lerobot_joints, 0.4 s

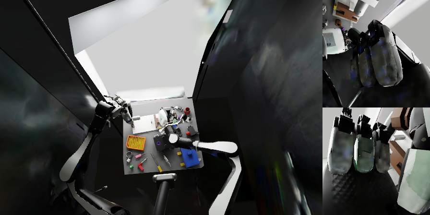R joints -24 -86 69 -99 -42 -24, 549 -69 82, 29 -26 -92, -75 -66 -5, 18, tips 48 89 68, 52 49 75, 23 78 2, 36 76 -13, 48 75 -28. L joints -23 -67 78 14 73 25, 463 176 241, -25 -70 -67, 88 13 -47, 34, tips 30 -106 65, 35 -50 71, 9 -85 -1, 27 -83 -16, 40 -82 -29. Camera 74 8 1189, 43 0 -90, -4 -100 -2
{"right_j1.pos": -23.8, "right_j2.pos": -86.0, "right_j3.pos": 68.7, "right_j4.pos": -98.9, "right_j5.pos": -42.4, "right_j6.pos": -24.2, "right_grip.pos": 18, "right_thumb_x.pos": 47.6, "right_thumb_y.pos": 89.2, "right_thumb_z.pos": 67.7, "right_index_x.pos": 52.4, "right_index_y.pos": 48.6, "right_index_z.pos": 74.6, "right_middle_x.pos": 22.7, "right_middle_y.pos": 77.7, "right_middle_z.pos": 1.6, "right_ring_x.pos": 36.1, "right_ring_y.pos": 75.7, "right_ring_z.pos": -13.4, "right_little_x.pos": 48.4, "right_little_y.pos": 74.8, "right_little_z.pos": -28.4, "left_j1.pos": -23.0, "left_j2.pos": -67.5, "left_j3.pos": 78.3, "left_j4.pos": 14.5, "left_j5.pos": 72.7, "left_j6.pos": 24.7, "left_grip.pos": 35, "left_thumb_x.pos": 30.1, "left_thumb_y.pos": -105.7, "left_thumb_z.pos": 65.2, "left_index_x.pos": 34.6, "left_index_y.pos": -49.7, "left_index_z.pos": 71.2, "left_middle_x.pos": 9.4, "left_middle_y.pos": -85.1, "left_middle_z.pos": -1.2, "left_ring_x.pos": 26.6, "left_ring_y.pos": -82.7, "left_ring_z.pos": -16.3, "left_little_x.pos": 39.6, "left_little_y.pos": -81.6, "left_little_z.pos": -28.6}

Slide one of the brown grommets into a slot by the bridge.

{"right_j1.pos": -28.4, "right_j2.pos": -77.2, "right_j3.pos": 52.7, "right_j4.pos": -108.8, "right_j5.pos": -52.2, "right_j6.pos": -24.2, "right_grip.pos": 0, "right_thumb_x.pos": 47.6, "right_thumb_y.pos": 89.1, "right_thumb_z.pos": 67.7, "right_index_x.pos": 52.4, "right_index_y.pos": 48.6, "right_index_z.pos": 74.6, "right_middle_x.pos": 22.7, "right_middle_y.pos": 77.7, "right_middle_z.pos": 1.6, "right_ring_x.pos": 36.1, "right_ring_y.pos": 75.7, "right_ring_z.pos": -13.4, "right_little_x.pos": 48.4, "right_little_y.pos": 74.8, "right_little_z.pos": -28.4, "left_j1.pos": -23.5, "left_j2.pos": -79.4, "left_j3.pos": 88.7, "left_j4.pos": 11.8, "left_j5.pos": 80.8, "left_j6.pos": 18.7, "left_grip.pos": 44, "left_thumb_x.pos": 30.1, "left_thumb_y.pos": -106.7, "left_thumb_z.pos": 65.4, "left_index_x.pos": 34.6, "left_index_y.pos": -48.6, "left_index_z.pos": 71.5, "left_middle_x.pos": 9.4, "left_middle_y.pos": -85.1, "left_middle_z.pos": -1.2, "left_ring_x.pos": 26.6, "left_ring_y.pos": -82.7, "left_ring_z.pos": -16.3, "left_little_x.pos": 39.6, "left_little_y.pos": -81.6, "left_little_z.pos": -28.6}
